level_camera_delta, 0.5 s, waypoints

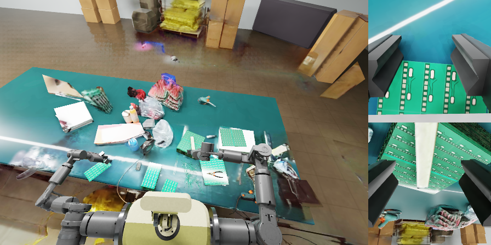R 108 1071 605, -9 79 61, -99 0 -15, 55. L -620 1220 592, 26 90 34, 79 0 -61, 44. Camera 1236, 2 77 64, 100 -2 0

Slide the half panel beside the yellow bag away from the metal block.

R503507498499501500502 L479500482500492501502
